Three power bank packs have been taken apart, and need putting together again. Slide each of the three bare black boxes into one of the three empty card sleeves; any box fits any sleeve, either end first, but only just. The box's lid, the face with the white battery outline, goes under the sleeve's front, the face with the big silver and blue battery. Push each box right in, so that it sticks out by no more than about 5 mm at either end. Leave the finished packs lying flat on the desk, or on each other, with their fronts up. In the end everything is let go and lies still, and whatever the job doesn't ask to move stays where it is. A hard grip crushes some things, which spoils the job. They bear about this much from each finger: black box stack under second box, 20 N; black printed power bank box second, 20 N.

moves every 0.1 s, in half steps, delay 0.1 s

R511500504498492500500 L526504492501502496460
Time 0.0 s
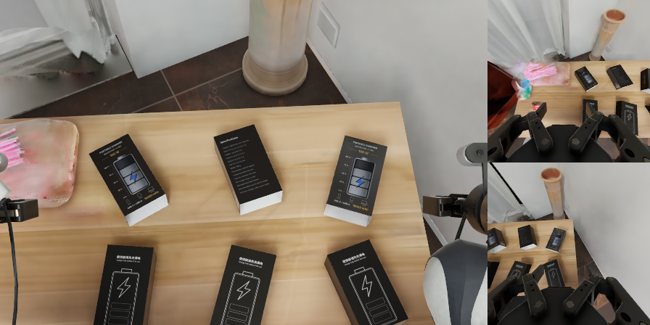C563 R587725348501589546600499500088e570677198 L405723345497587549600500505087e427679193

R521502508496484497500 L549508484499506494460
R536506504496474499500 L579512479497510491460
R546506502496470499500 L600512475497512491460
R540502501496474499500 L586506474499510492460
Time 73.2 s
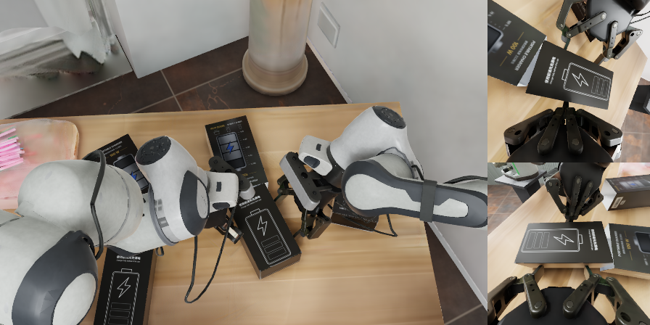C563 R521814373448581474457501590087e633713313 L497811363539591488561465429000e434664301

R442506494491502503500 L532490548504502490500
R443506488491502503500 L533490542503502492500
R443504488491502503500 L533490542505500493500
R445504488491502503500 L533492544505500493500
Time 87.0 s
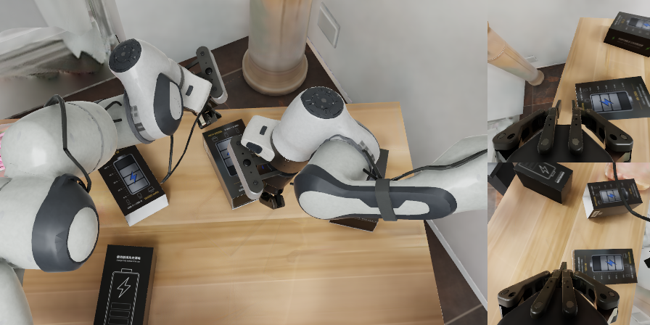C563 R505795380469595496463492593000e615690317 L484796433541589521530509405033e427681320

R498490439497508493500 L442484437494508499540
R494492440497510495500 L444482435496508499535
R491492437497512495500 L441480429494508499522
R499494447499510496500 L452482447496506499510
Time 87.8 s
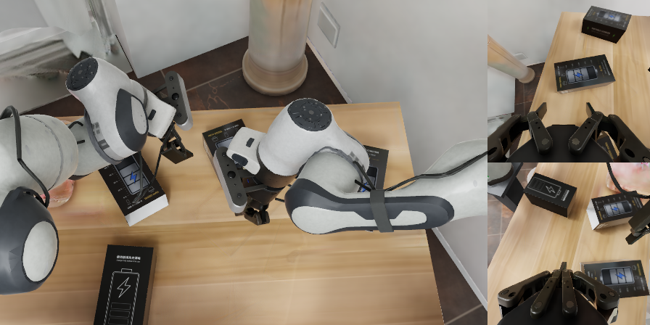C563 R497791369467594493468496595000e614688316 L469794413543590512522503403087e419669309

R483504448497508495500 L452482449496506497500
R481504446496510497500 L450480447496506499500
R476504441496510497500 L446480438496506497500
R485504449496508497500 L457480456
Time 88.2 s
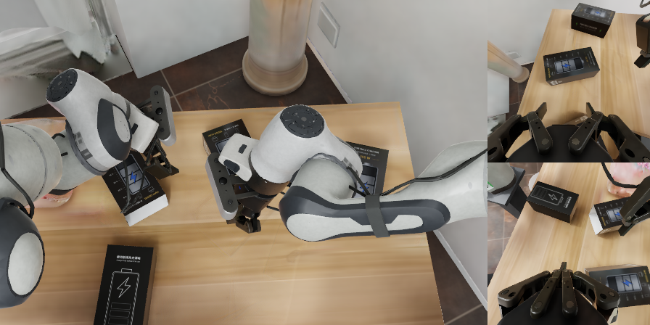C563 R493791364466594491470498595000e613688317 L463794403544590508519500402087e417664303

R485504447497508495500 L454480451498506498500
R483504446497510495500 L452478447498506500500
R478506441496510497500 L449480440498508498500
R487508449497508495500 L459478458
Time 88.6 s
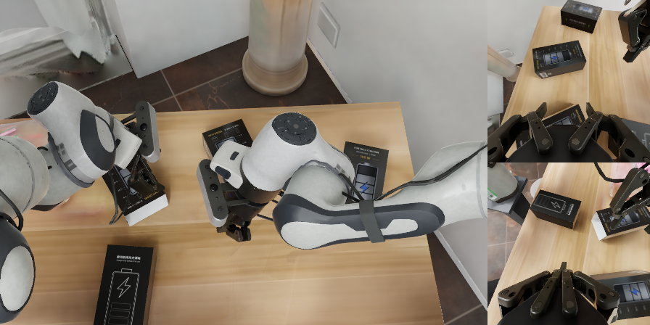C563 R488790359464593490472500596000e612688318 L456794393544590504515497401087e416661297

R487510449497508495500 L457478456498506498500
R484510451497510495500 L456478452498506498500
R479512446496512497500 L449480444498506498500
R488512453499510496500 L458480462
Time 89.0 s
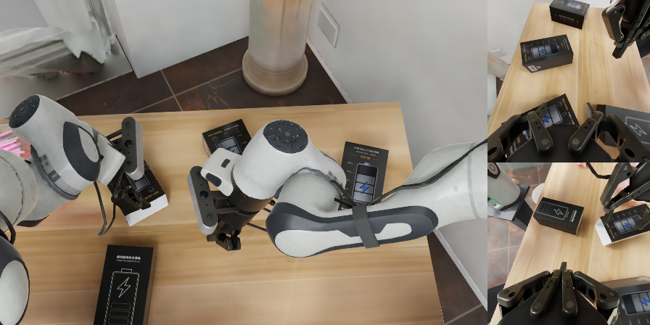C563 R483790354463592488474502597000e610688319 L450794383545589500511494401087e416658292

R486516451497510495500 L455480458500504500500
R486518451497510495500 L453478453498506498500
R483518448497510495500 L449478444498508498500
R489518456499508496500 L456478464
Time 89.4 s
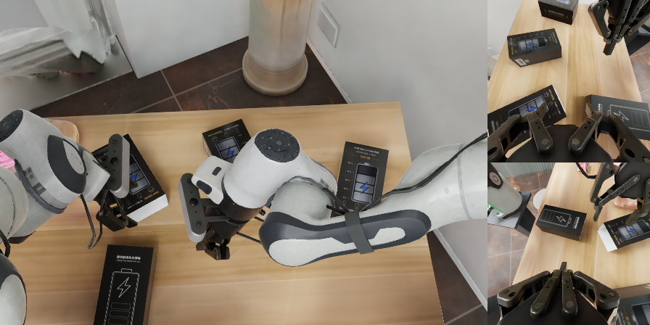C563 R478789350461591486477505597000e608688320 L444794372545589496507491401087e417655286

R489518456499508496500 L452480461500506500500
R489518456497510495500 L451482457498508502500
R486520451497510495500 L444484448498510502500
R491520456499510494500 L448484460498508502500
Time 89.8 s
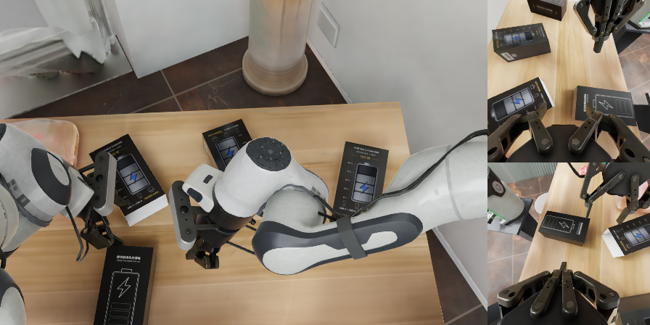C563 R473790345459590485479507597000e605688322 L439795363545589491504488401087e418653281

R488520455499510494500 L443486456497508504500
R487522457499510494500 L440488449497510504500
R484522455499510496500 L436490438497512504500
R492522462501508496500 L441488453497512504500
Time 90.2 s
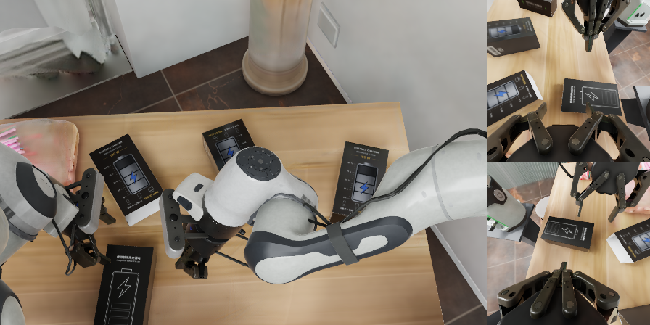C563 R468790340458589483481509598000e602688323 L433796353546588487501486401087e419652277

R490522464501508496500 L445490456497510504500
R491522468501508496500 L450490463499510504500
R491520470501508496500 L453492465499508504500
R492520474501506496500 L456492470499508504500
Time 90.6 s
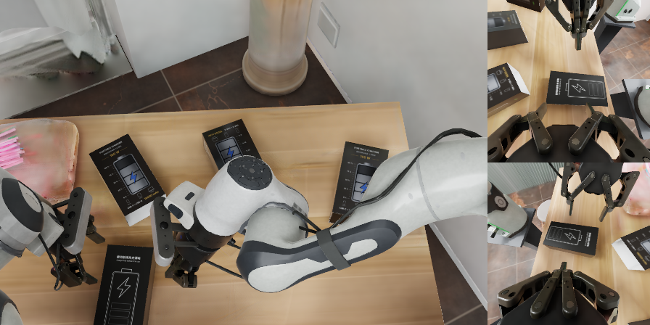C563 R463792336456588482482511598000e598689325 L428797343546587484497483401087e419651274

R498516479501506496500 L459490481499508504500
R501516484501506496500 L464490488499506504500
R502514486501506496500 L467490494502506502500
R502514486501506496500 L468490498502506502500
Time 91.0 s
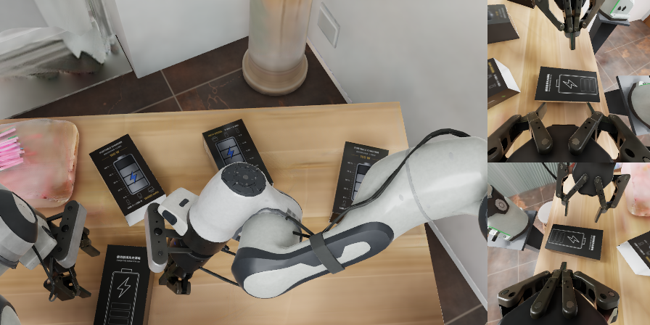C563 R461793334456587481483513598000e595689326 L426799337546587482495482402087e420651273

R503512484500506498500 L467490500502506502500
R501512484500506498500 L467490500501506504500
R501512484498506498500 L467490500501506504500
R503512484498506498500e494494499 L469490505501504504500
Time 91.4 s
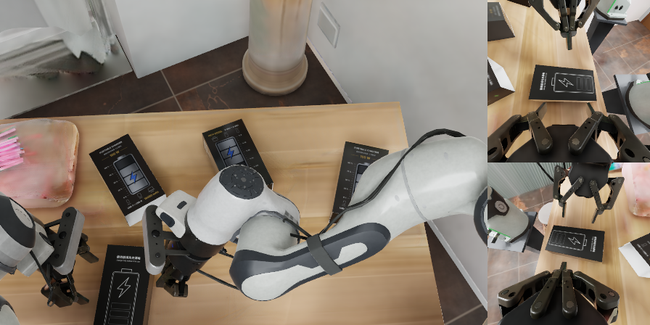C563 R459794332455587480483514598000e594689327 L425800334546587481494481402087e419651273

R504510487 L470488511
R506508489 L469486515503504505500
R508508491 L471484517503504505500
R508508491 L470484519503504505500
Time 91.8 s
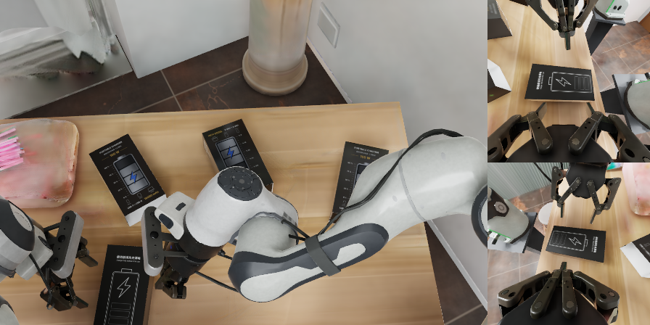C563 R459794332455587480484515598000e594689327 L425801333546586480494480402087e419651273

R508508491 L476484520
R506506489 L485486518
R508504491 L496492511
R507502495 L501496506
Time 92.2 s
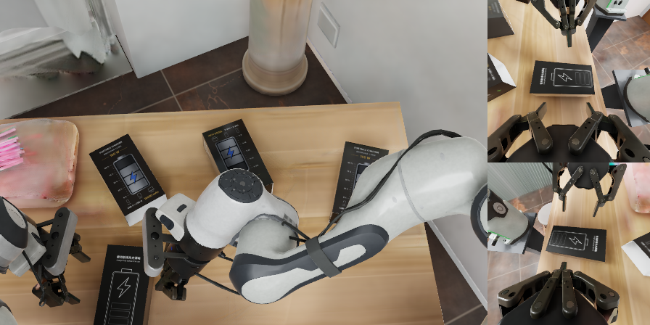C563 R459795331455587480486515598000e594689327 L421799335544588481493482402087e419651272

R506500499
R506500503 L504504499
R505500505 L502504498
R507500505 L502504498
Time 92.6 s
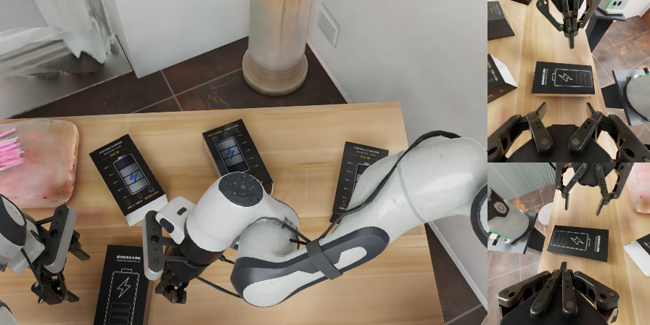C563 R459795330455587480486515598000e593689327 L421798335544588481493482402087e419651272

R505500505 L502504500
R506500503 L502504500
R504498501 L502504500
L502504500
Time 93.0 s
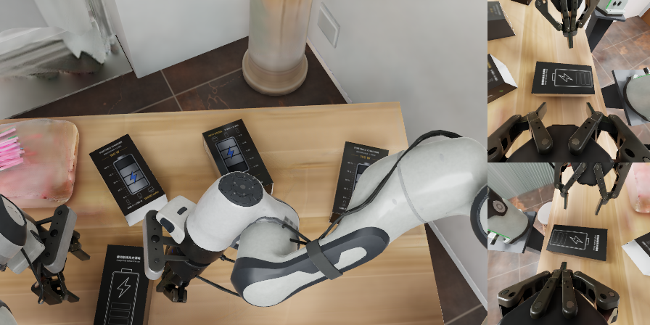C563 R460795331455587481486514598000e593688326 L421798335544588481493482402087e419651272

L502504500
L502504500
L502504500
hold
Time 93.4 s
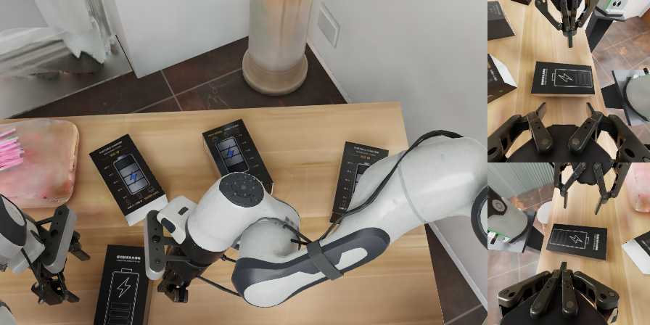C563 R460795331456588481486514598000e593688326 L421798335544587480493482402087e419651272

hold
hold
hold
hold
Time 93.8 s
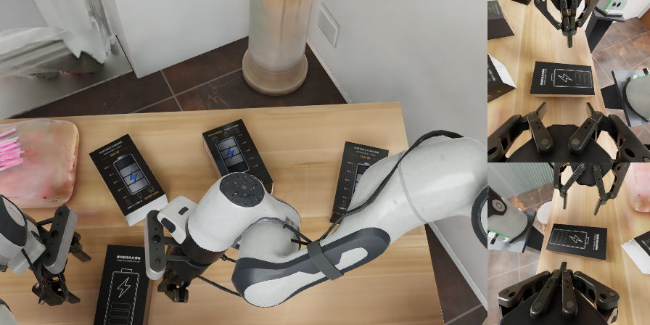C563 R460795331456588481486514598000e593688326 L421799335545587480493481402087e419651272

hold
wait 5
R496518497503500496500 L501518496502498498500
R495534495507500495500 L501534492503496496500
R485554491502498498500 L504554490
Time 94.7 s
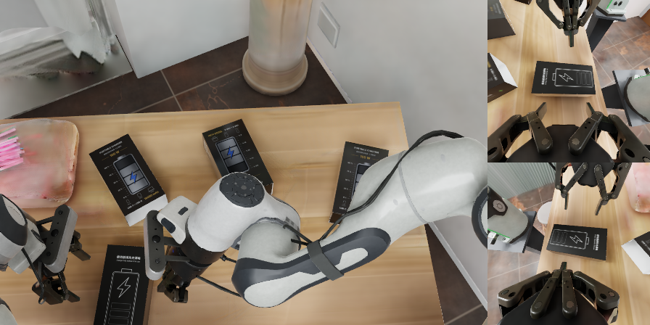C563 R460795330456588481486514598000e593688326 L421799336544588481493482402087e418651273

R475570490497498504500 L510570492
R472576495 L519574495503500494500
R471576503e465562541 L524572500503502494500
R464562508e470568542 L531558499505500493500
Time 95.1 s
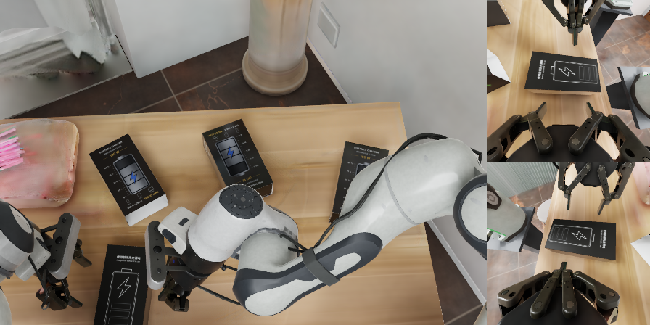C563 R460804328456588481486515598000e589690328 L420808335543588480495481402087e414653279

R458550509 L533542500505500493500
R454536506497500504500 L533518500505498495500
R456526507 L531500499
R454518506e489566530 L533490500504498499500
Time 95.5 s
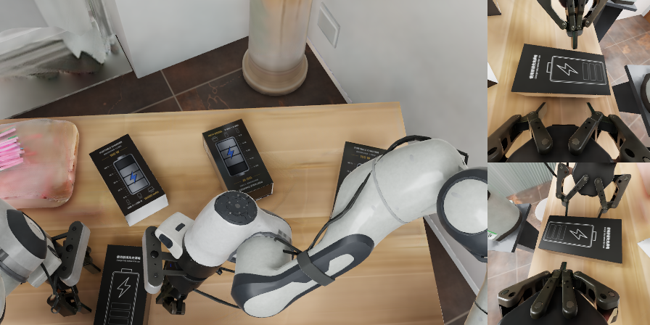C563 R457809328456587480486515598000e586695332 L423815334544588480495480402087e411656286

R456512507498500502500e495570530 L535486496
R457506505495500503500 L536486492501498496500
R457502503495500507500 L537486486
R463496502495500507500 L536480482497498493500
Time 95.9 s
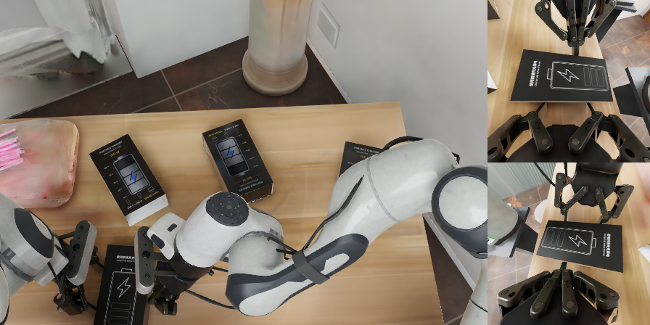C563 R453809328455587481486515598000e586699333 L426815334544587479493480402087e412656287

R467488500495500507500e517564519 L539474476495498493500
R475474502499498506500e524552514 L537462474495498493500
R481462503501496504500 L531450473495500495500
R479444502499496506500 L529430475495500495500
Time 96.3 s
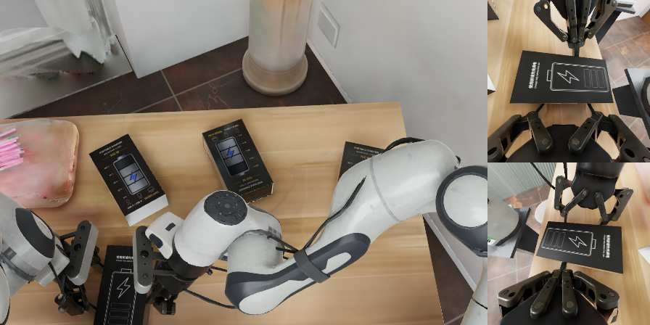C563 R453807328455587481486514598000e588701334 L427815334544587479493480402087e412655286

R480434501499498506500 L525416474
R478448498499498506500 L523428472
R477466494497498506500e513528508 L522444469
R477486490495498505500e504532511 L522464467
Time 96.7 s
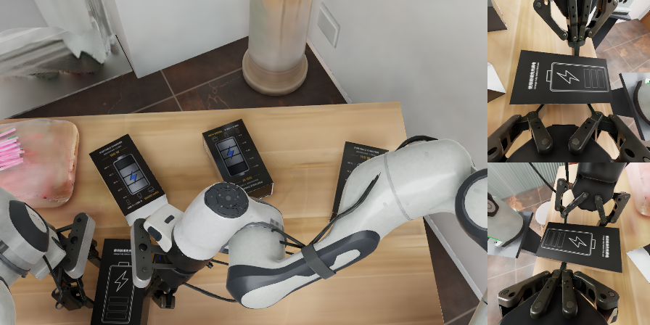C563 R453799330455587483485512598000e592700333 L428807335545587479494480402087e416653280

R477496490493498505500 L522478465
R477500490493500505500 L524484466494502497500
R477500492493500505500 L524484468494502497500
R477498492493500505500 L524484470496502497500
